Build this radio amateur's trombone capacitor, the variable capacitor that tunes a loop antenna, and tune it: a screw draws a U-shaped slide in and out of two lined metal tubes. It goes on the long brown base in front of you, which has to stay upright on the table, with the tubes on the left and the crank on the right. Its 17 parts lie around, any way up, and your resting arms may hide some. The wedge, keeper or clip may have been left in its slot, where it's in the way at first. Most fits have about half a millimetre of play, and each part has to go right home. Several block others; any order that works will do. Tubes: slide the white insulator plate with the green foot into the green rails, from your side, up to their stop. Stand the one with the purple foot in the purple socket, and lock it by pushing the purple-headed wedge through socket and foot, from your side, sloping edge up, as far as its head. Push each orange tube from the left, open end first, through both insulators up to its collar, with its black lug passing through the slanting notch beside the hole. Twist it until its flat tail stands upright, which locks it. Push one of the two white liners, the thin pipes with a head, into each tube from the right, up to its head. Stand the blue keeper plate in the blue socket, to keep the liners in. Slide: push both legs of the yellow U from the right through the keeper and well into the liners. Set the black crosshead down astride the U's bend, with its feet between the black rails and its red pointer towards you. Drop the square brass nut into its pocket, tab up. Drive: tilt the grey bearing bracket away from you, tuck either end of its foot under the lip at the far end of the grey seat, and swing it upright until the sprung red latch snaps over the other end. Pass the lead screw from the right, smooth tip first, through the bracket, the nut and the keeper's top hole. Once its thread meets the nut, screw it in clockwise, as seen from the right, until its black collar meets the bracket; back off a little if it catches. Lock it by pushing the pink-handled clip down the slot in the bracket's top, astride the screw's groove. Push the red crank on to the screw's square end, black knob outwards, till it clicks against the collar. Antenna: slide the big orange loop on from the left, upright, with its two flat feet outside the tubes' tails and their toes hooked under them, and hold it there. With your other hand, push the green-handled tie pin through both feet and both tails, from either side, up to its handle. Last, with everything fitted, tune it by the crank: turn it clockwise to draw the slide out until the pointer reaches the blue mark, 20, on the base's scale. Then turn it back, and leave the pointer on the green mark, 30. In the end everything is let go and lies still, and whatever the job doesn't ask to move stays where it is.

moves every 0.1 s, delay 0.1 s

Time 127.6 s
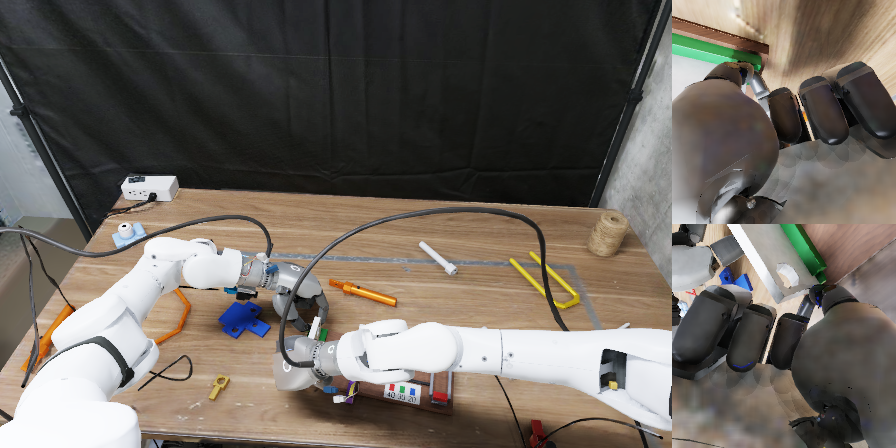C542 R487701365514577563597500478000e600623321 L491701393518594471572507569000e432621329

R501503499 L494508495
R501503499 L494508495e502500501
R501503499 L494509495
R501503499 L494509495
R501503499 L494508494
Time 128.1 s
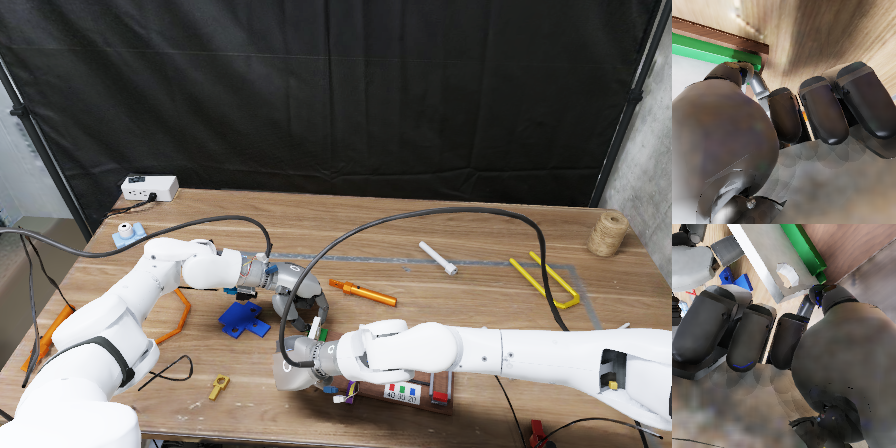C542 R487701365514577563597500478000e600623321 L491701393519594470572507569000e432621329

R501503499 L494508494
R501503499 L494508494
R501503499 L494508495
R501503499 L494508495e502499501
R501503499 L494509495
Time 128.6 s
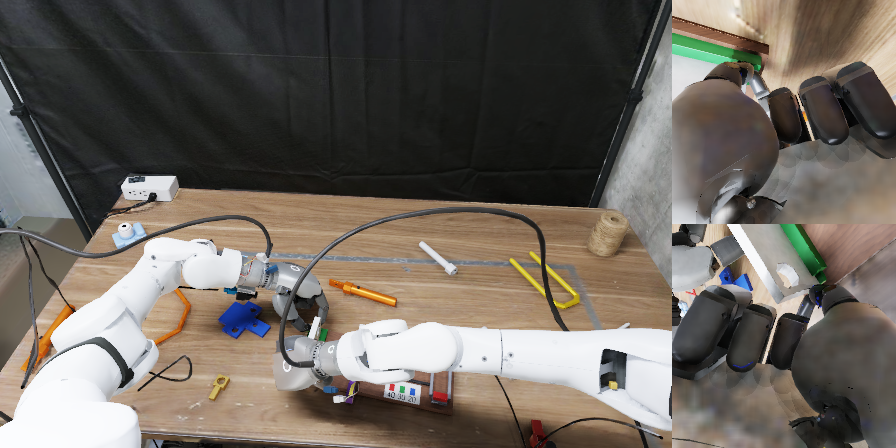C542 R487701365514577563597500478000e600623321 L491701393519594470572507569000e432621329

R501503499 L494508494
R501503499 L494508494
R501503499 L494508494e502500501
R501503499 L494508495
R501503499 L494508495e503500501
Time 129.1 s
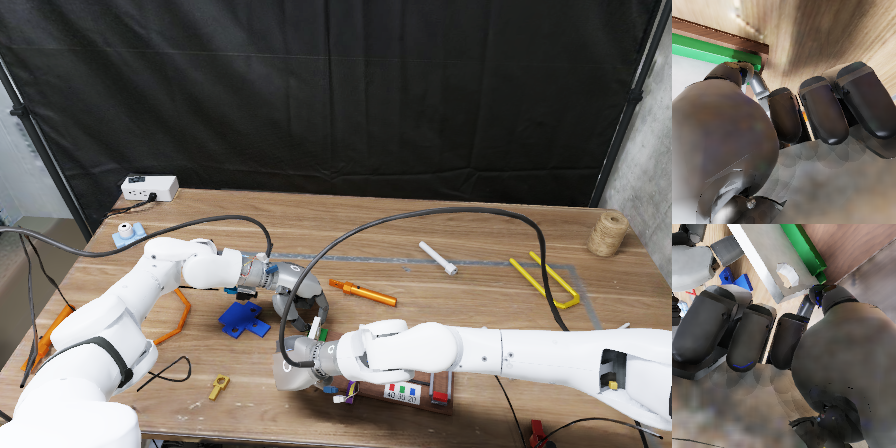C542 R487701365514577563597500478000e600623321 L491701393519594471572507569000e432621329

R501503499 L494509495
R501503499 L494508495
R501503499 L494508494
R501503499 L494508494
R501503499 L494508494
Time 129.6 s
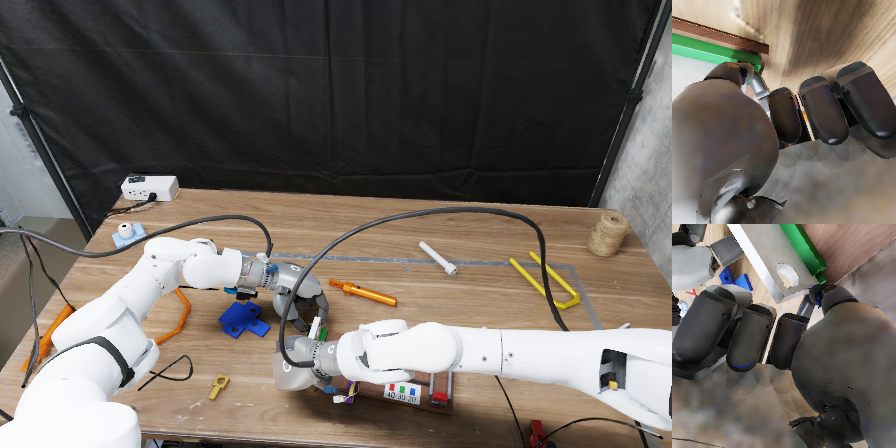C542 R487701365514577563597500478000e600623321 L491701393518594471572507569000e432621329

R501503499 L494508495
R501503499 L494508495e502499501
R501503499 L494509495
R501503499 L494508494
R501503499 L494508494
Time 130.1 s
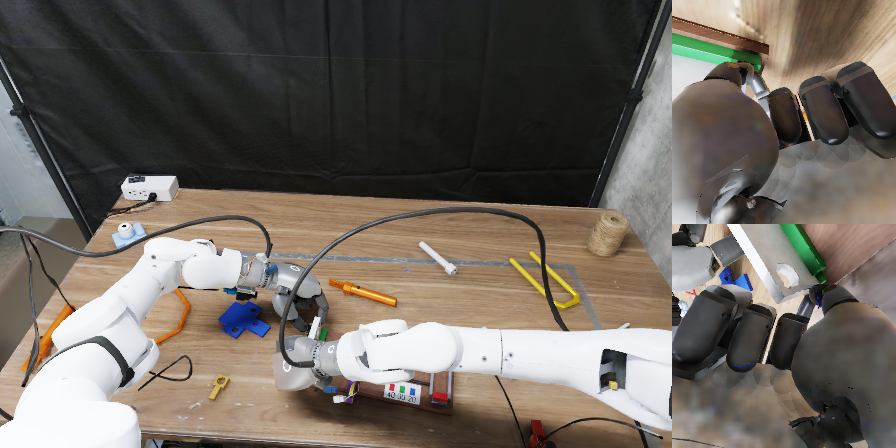C542 R487701365514577563597500478000e600623321 L491701393519594470572507569000e432621329

R501503499 L494508494
R501503499 L494508495
R501503499 L494508495
R501503499 L494509495
R501503499 L494509494
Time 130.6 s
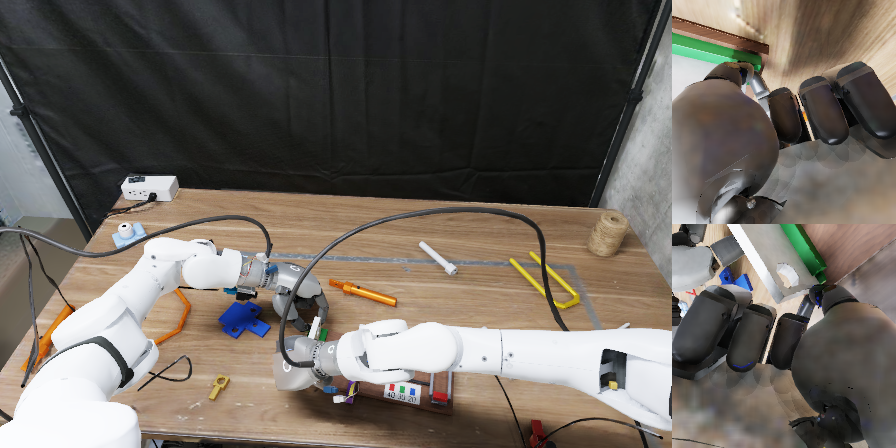C542 R487701365514577563597500478000e600623321 L491701393519594470572507569000e432621329

R501503499 L494508494
R501503499 L494508494
R501503499 L494508494
R501503499 L494508495
R501503499 L494508495e503500501
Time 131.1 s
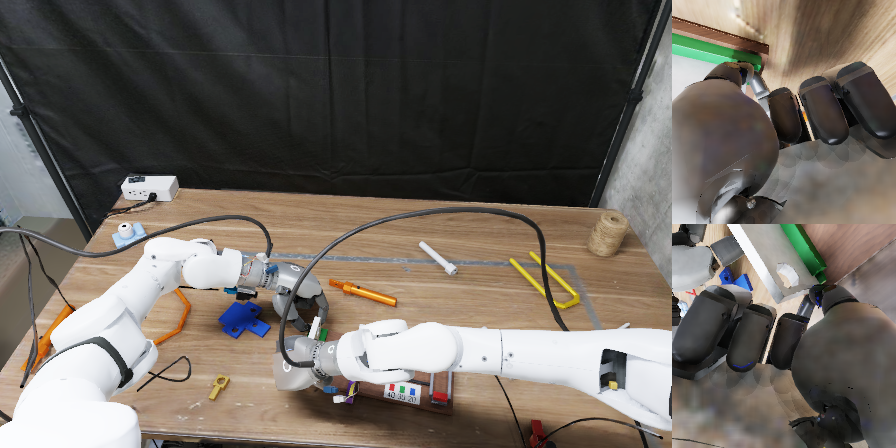C542 R487701365514577563597500478000e600623321 L491701393519594471572507569000e432621329

R501503499 L494509495
R501503499 L494508495
R501503499 L494508494
R501503499 L494508494
R501503499 L494509494
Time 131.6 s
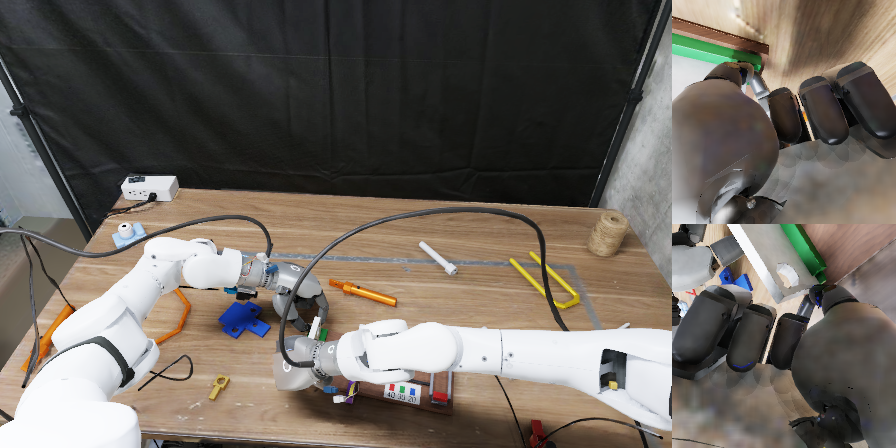C542 R487701365514577563597500478000e600623321 L491701393518594471572507569000e432621329

R501503499 L494508495
R501503499 L494508495
R501503499 L494509495
R501503499 L494509495
R501503499 L494508494
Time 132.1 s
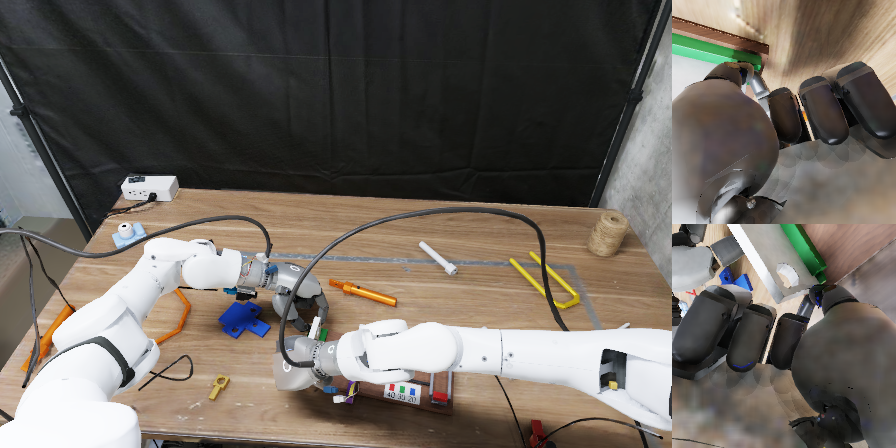C542 R487701365514577563597500478000e600623321 L491701393519594470572507569000e432621329

R501503499 L494508494
R501503499 L494508494
R501503499 L494508494
R501503499 L494508495
R501503498 L493502497e500498501
